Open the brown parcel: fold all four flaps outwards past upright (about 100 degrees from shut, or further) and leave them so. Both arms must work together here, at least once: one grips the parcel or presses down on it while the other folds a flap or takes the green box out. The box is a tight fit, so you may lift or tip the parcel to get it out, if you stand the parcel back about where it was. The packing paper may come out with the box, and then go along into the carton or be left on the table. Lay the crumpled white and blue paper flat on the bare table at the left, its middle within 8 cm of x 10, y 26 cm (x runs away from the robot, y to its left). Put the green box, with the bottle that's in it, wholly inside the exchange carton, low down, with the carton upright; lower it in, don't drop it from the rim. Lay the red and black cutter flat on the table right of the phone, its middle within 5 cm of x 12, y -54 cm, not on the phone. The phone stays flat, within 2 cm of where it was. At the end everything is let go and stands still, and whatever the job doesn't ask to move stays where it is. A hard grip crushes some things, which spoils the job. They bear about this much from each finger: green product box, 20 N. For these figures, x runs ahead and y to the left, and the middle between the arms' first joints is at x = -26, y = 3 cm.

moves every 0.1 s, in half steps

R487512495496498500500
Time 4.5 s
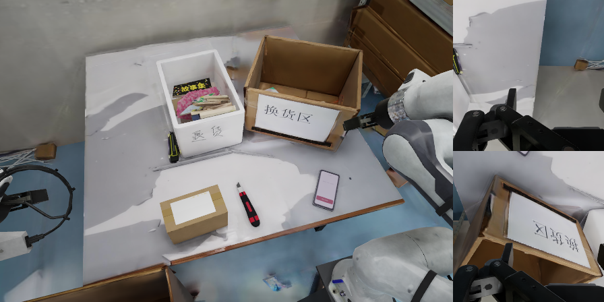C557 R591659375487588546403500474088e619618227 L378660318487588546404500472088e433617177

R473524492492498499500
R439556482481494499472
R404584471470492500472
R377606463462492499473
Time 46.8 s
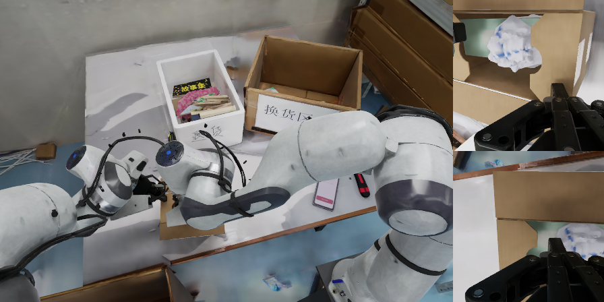C557 R477719335513599502401513490000e571598305 L447724347545589507411545491000e418591251

R488510508 L488528487492502504500
R492506504 L488528487492502504500
L488528487492502504500
R501496498 L488528487492502504500
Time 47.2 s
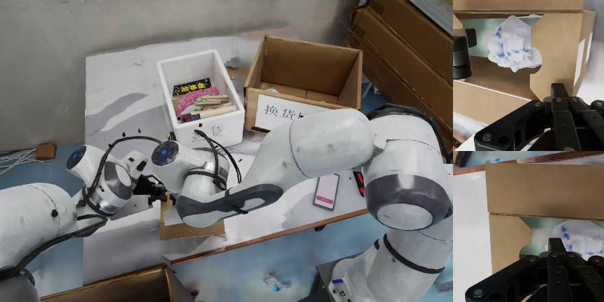C557 R475721336515599501402515488000e569600307 L447724347545589507411545491000e418591251

R503494497 L488528487492502504500
R506494496 L488528487492502504500
R505494498 L488528487492502504500
R506494500 L488528487492502504500
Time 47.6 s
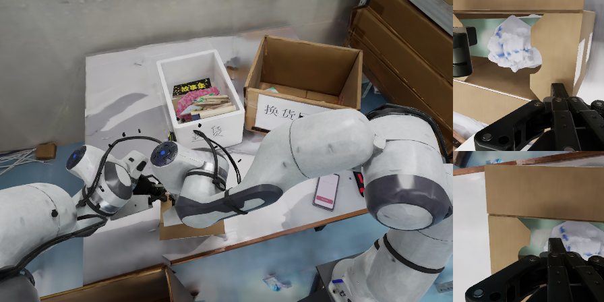C557 R475721335515599501402515488000e569600307 L447724347545589507411545491000e418591251

R506494500 L488528487492502504500
R506494500 L488528487492502504500
R506494500 L488528487492502504500
R507496498 L486528486492502504500
R507496498 L488528487492502504500
R505498498 L488528487492502504500
R505500498 L488528487492502504500
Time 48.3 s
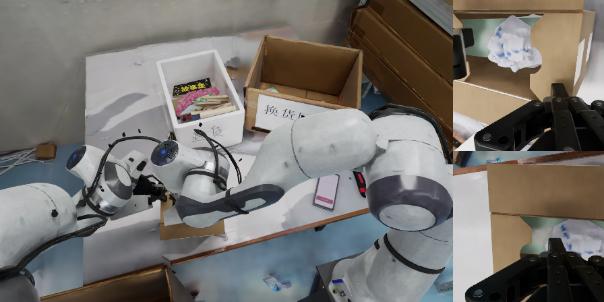C557 R475720336515599502402515488000e570599307 L447724347545589507411545491000e418591251

R503502497 L486528486492502504500
L486528486492502504500
L488528487492502504500
L488528487492502504500
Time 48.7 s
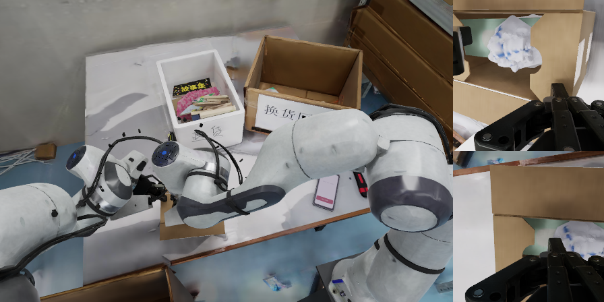C557 R476720335515599502402515488000e570599306 L447724347545589507411545491000e418591251

L488528487492502504500
L488528487492502504500
R498524499 L488528487492502504500
R501548498499504502500 L488528487492502504500
R504564500 L488528487492502504500
R506574502 L488528487492502504500
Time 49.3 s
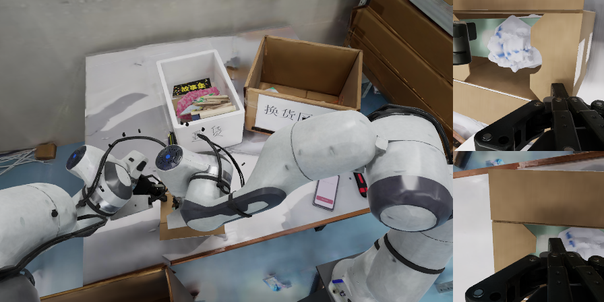C557 R478724334514599501402514488000e570599307 L447724347545589507411545491000e418591251

R516560508 L488528487492502504500
R524542511 L488528487492502504500
R526518512 L486528486492502504500
R529500513 L486528486492502504500
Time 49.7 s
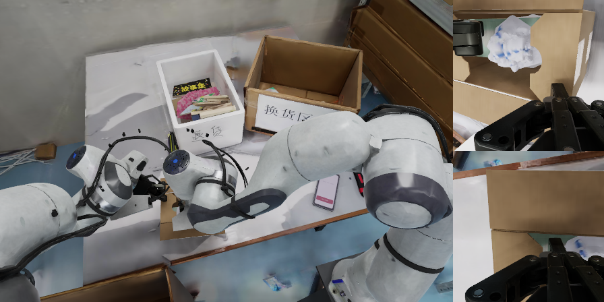C557 R479729335513599501401513489000e569600307 L447724347545589507411545491000e418591251

R530482511 L486528486492502504500
R529468508 L486528486492502504500
R530458505 L487528484492502504500
R532452501 L487528484492502504500
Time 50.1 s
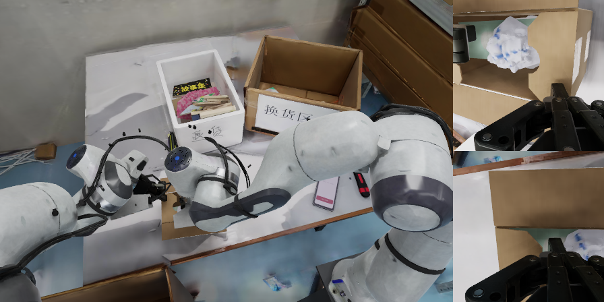C557 R481725337513599503401513490000e572598306 L447724347545589507411545491000e418591252

R541454498 L487528484492502504500
R546458496 L487528484492502504500
R565470496493500514500 L487528484492502504500
R582478498492500529500 L487528484492502504500
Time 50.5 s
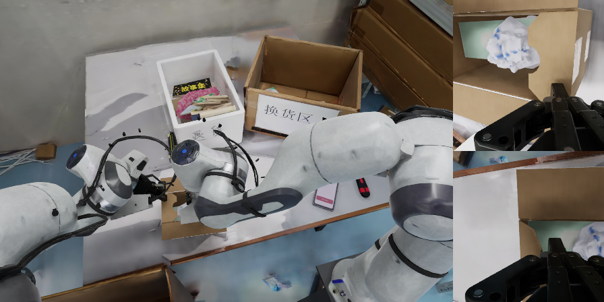C557 R487720337511599502401511490000e578595301 L447724347545589507411545491000e418591252

R573486499493500530500 L487528484492502504500
R584496503496500533500 L487500484492502504500
R587504502496500539500 L487470484492502504500
R568508501496500535500 L487464484492502504500
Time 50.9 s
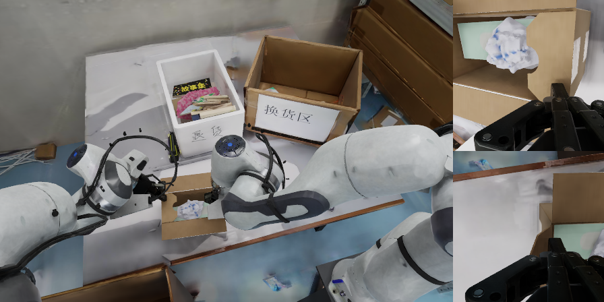C557 R497721338494600498401494489000e588591292 L446724347544590506411544491000e418591252

R535502504497500537500 L501468485493500514500
R493494502497502544500 L519472484492498527500
R461490496494500551500 L536478483492498538500
R448492496495500554500 L545480487495498543500
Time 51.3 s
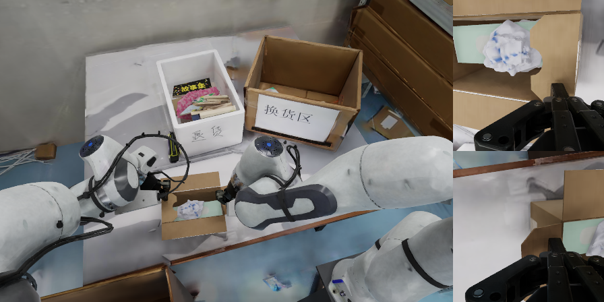C557 R498721338471596496405471490000e593590287 L449722347531595502406531490000e419591251

R461502496497500537500 L546484491497498544500
R475514499499500521500 L543486494497498544500
R483524500497500508500 L537490499498498546500
R487528501 L534496500495498547500
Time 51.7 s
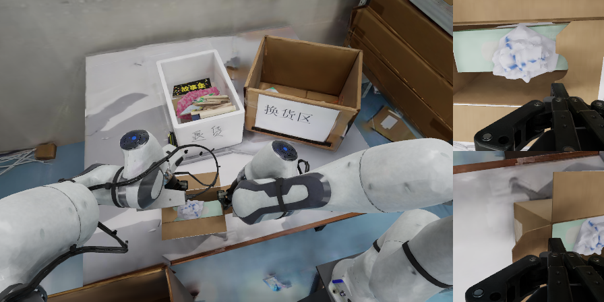C557 R497721338460592496409460490000e593590288 L456721346510600501401510491000e422591251

R489532502 L535502502493498547500
R488532504 L537504505493498548500
R488526504 L519528507493498536500
R486520503 L504550508496496522500
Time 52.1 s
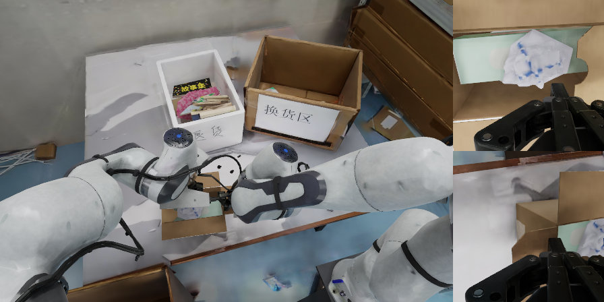C557 R497723338460591496409460490000e592590289 L463723346491600498401491492000e426592256

R486520503 L483558506497496514500
R486520503 L471554504500496511500
R486520503 L459530506504496508500
R487520501 L447510504504496506500
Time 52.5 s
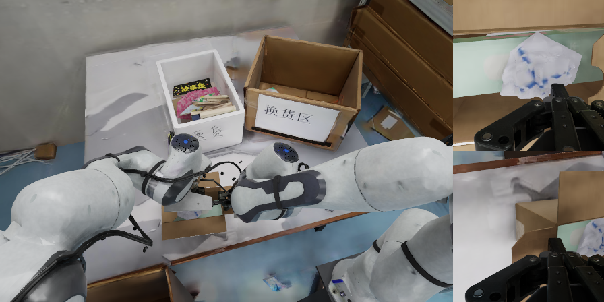C557 R497723338459591496409459490000e592590289 L462731346489599496401489491000e428594263

R487520501 L442496502504496506500
R487520501 L437492496504498508500
R487520501 L448480491504500508500
R487520501 L455466488504502506500
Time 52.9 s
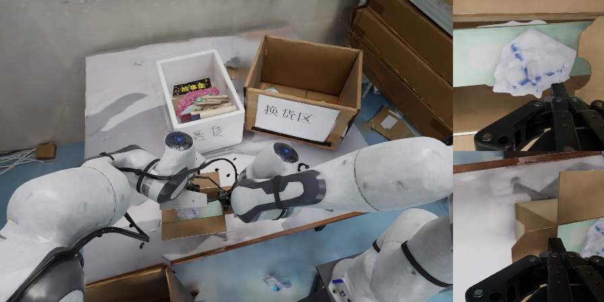C557 R497723338459591496409459490000e592590289 L459731347489599496401489489000e427594263

R487520501 L461452484504502506500
R489520500 L459440483504502506500
R491520501 L446434480502500507500
R494520500 L434436476502500507500
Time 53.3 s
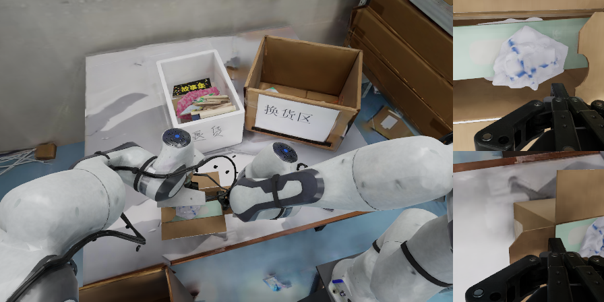C557 R496723338459591496410458490000e591590290 L457726348489599498401489490000e426593259

R494520500 L410448473502500490500
R494520500 L394458469503500475500
R494520500 L407470468505498476500
R506492500500500494500 L408484466508498473500
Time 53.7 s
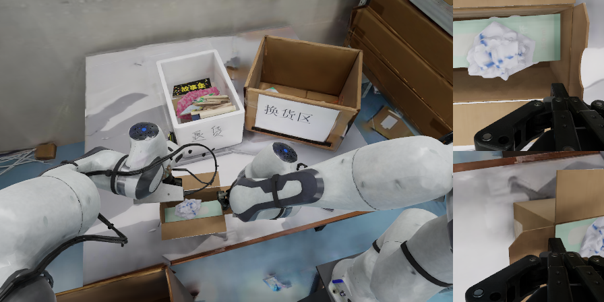C557 R496723338459591496410459490000e592590290 L446721348500600498400499491000e421591253

R517464500502500490500 L416500463507498470500
R523448500502502488500 L428506465507498470500
R549438501506504483500 L472484466504498482540
R572432501511506476500 L519458466505498491540
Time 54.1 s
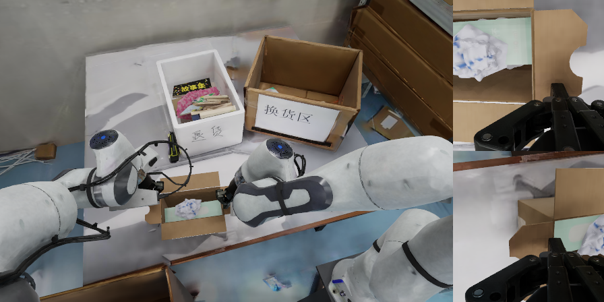C557 R497720339465594497407465489000e594590287 L437723346513599499401513490006e418590250

R592434498515506471500 L561436467503500497540
R581448496512506479500 L585448465503500503540
R561462497511506487500 L594468460498498510540
R541476498507506492500 L587488462497496514540
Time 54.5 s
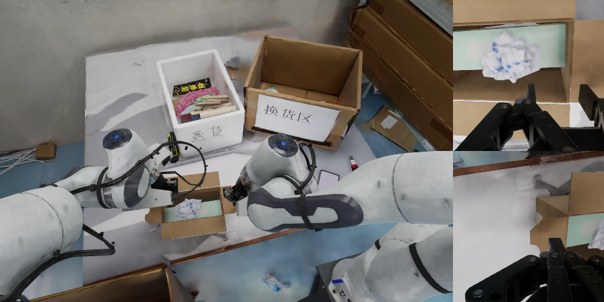C557 R505714338473596501404473489000e602590279 L450718344513599501401513491057e419590246

R530486500507504494500 L557496468496496516537
R523490502505504493500 L541502477496498516524
R519488505504504495500 L529506485496498516511
R516488504503504497500 L526510488496496516500
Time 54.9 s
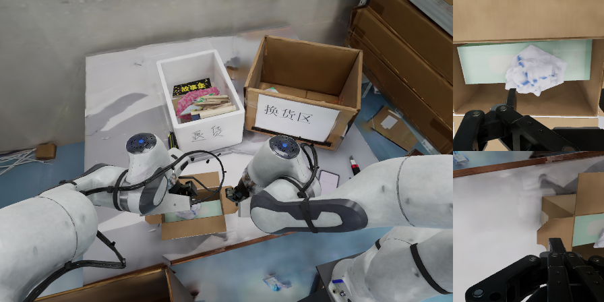C557 R507714339475597503404475490000e603590277 L459719341509600501401509491088e421590246

R512488502 L524510492497496514500
R509490499 L522510493497498514500
R505494498 L517506495498498512500
L514504497498498512500
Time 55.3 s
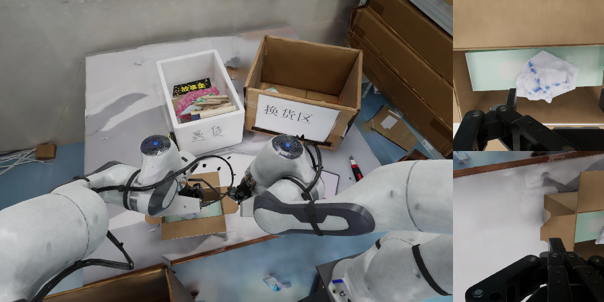C557 R509712339475597504403476490000e605590274 L463721340506600500401506491088e423590248

L511504498498496512500
R496504500 L510502497500496513500
R496504500 L510502495500498513500
R496504500 L506500496498498510500
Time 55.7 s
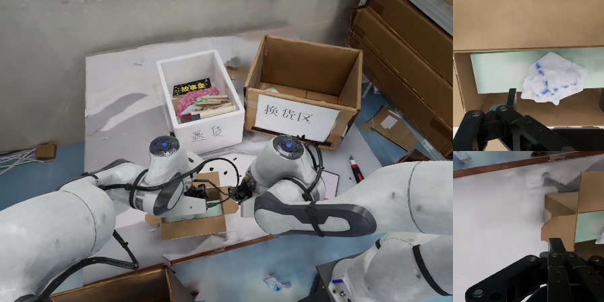C557 R509712338475597505403476490000e606590274 L466722340504600500400504491088e424591250

R496504500 L500498496499498508500
R496504500 L493498495499496508500
R496504500 L491496497499496508500
R496504500 L491496497499496508500
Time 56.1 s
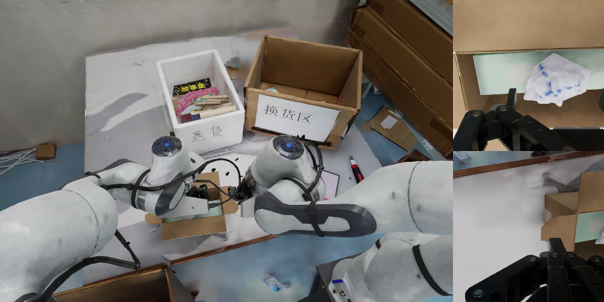C557 R509712338475597505403476490000e606590274 L467722340504600500400503491088e424591250

R496504500 L491496497499498508500
R496504500 L492496497499498508500
R496504500 L494496498
R496504500 L496496499
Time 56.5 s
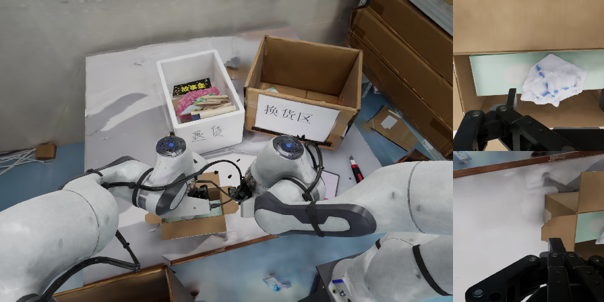C557 R509712338476597504403476490000e605590274 L466722340500600499400500490088e424591250

R496504500 L496498500
R495502502 L496498500
R495500502 L496500500
R495498502
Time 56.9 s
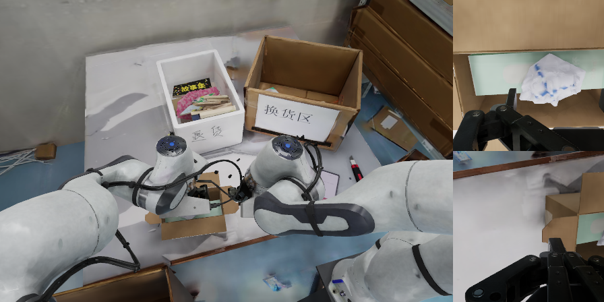C557 R509713338476597504403476490000e605590275 L466722340500600499401500490088e424591250

R495498502
R496498500
hold
hold
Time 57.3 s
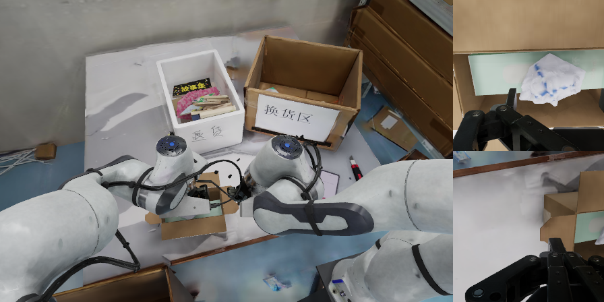C557 R508713339475597504403476490000e605590275 L466722340500600499401500490088e424591250

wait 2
L497510503501512498500
L496520505501526498500
L495530509501536498500
L494538511501542498500
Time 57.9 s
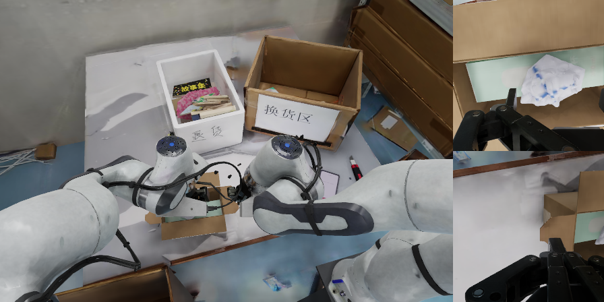C557 R508713339475597504403476490000e605590275 L465723340499600499400499501088e425591252

L496560511501530498500
L498576510501518498500
L499572508503510499500
L500562506503508499500
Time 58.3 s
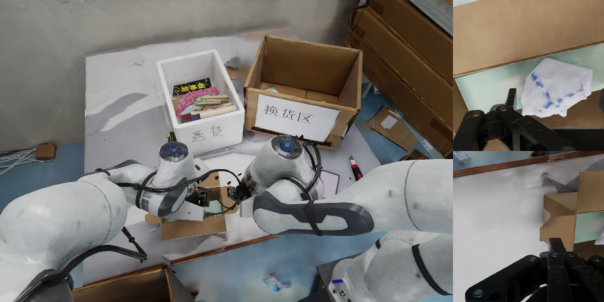C557 R508713338475597504403476490000e605590275 L465731340499600498400499510088e426593257

L498542506503506497500
L498524506
L498512506
L496506505
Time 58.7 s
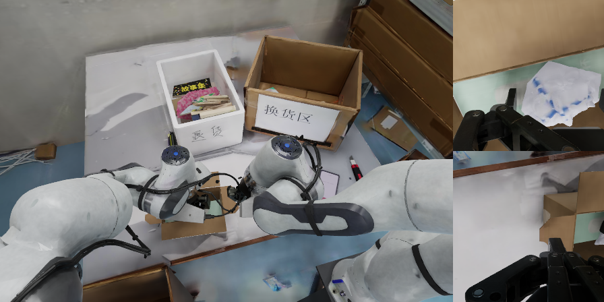C557 R508713338475597504403476490000e605590275 L466735341499600498401499510088e427594261

L496506505
L497506503
L497506503503502497460
L496506500503502499460
L496506500501502498460
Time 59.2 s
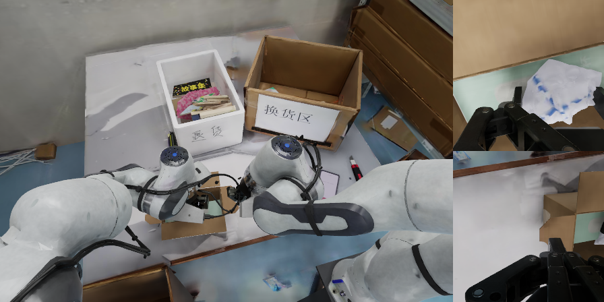C557 R508713338475597504403476490000e605590275 L466735341500600499401500512076e427594261

L496504499500500500460
L497504497500500500460
L497504497500500500460
L498504495500500500460
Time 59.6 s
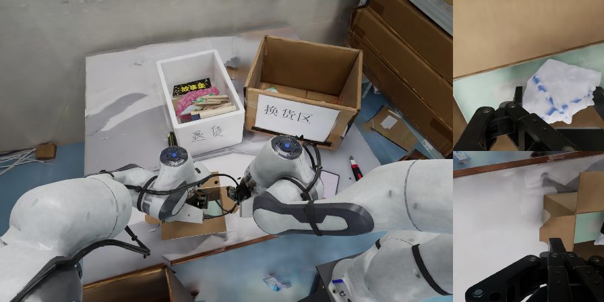C557 R508713338475597504403476490000e605590275 L465735342500600500401500512076e427594260

L498504495
L498504495
L498504495
L498504495
L498504495
L498504495
L498504495
L498504495
L498504495
L498504495
L498504495
L498504495
L498484495
L498464495
L496414494
L494364493
R493500502499508497540 L474346490501516498490
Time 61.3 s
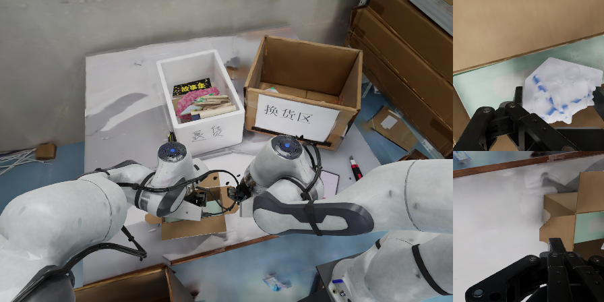C557 R508713338475597504403476490001e605590275 L464728342499600500401499514075e426592256

R487500501497516497540 L454348485502534494490
R464502504493540495540 L420390475503560491490
R442504506492560493531 L392434464503578491490
R425504513490576488518 L375466456506588489490
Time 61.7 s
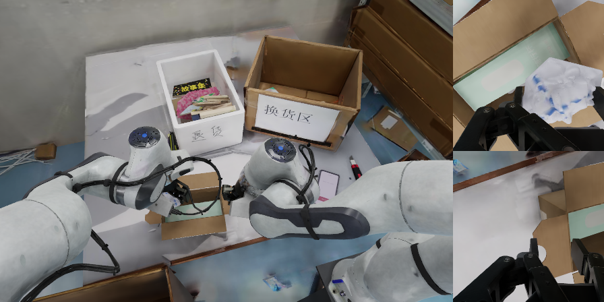C557 R504713337477597506403477511042e602590276 L451713342502600502411500545075e419590242

R413508517488584487506 L372480453506592489490
R410510518485588488500 L377480457509594486490
R410510520483590487500 L384478462510594484490
R410510520481590487500 L391480466510596484490
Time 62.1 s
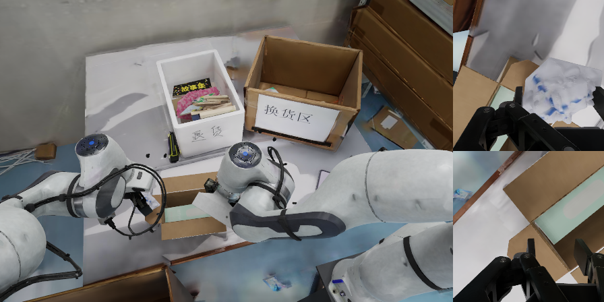C557 R492714338486599509417483554045e591590283 L429714338507600502444502583075e412590234

R410508520481592487500 L398484469512596485490
R408506519481592489500 L427516473509578486490
R408506519483592489500 L451544476506560489490
R410508520483592489500 L492592486505536493490
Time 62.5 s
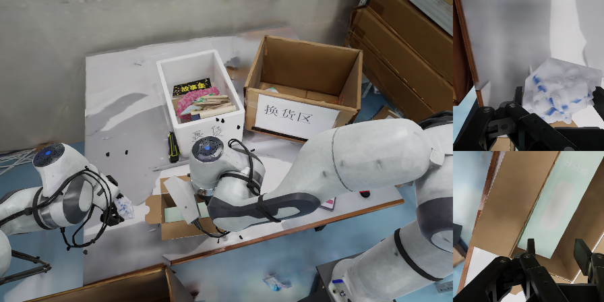C557 R480715339494600505451493587045e582593298 L414718334513599503481500598075e408590233

R410508518483592487500 L522632498501518496490
R429528514489568490500 L540664506499506497490
R446548512493544491500 L539680510
R471566510498524495500 L524652515495502507490
